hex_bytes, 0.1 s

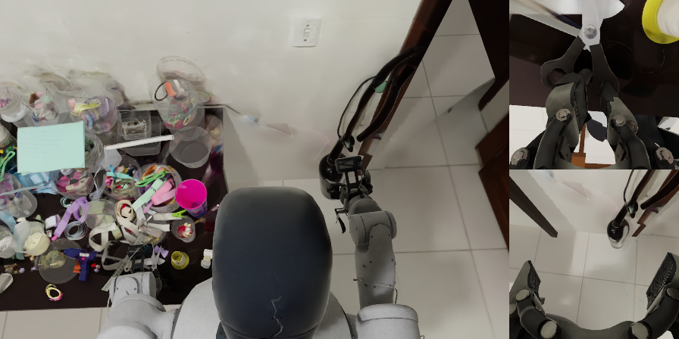R 246 1150 485, -13 58 81, 99 0 16, 121. L -325 1308 202, -3 98 21, 99 0 15, 9. Camera 1345, -1 91 41, 100 2 0

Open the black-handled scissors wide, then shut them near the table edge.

8008008008008008000007E77BA7FA7DC8058DEFFF
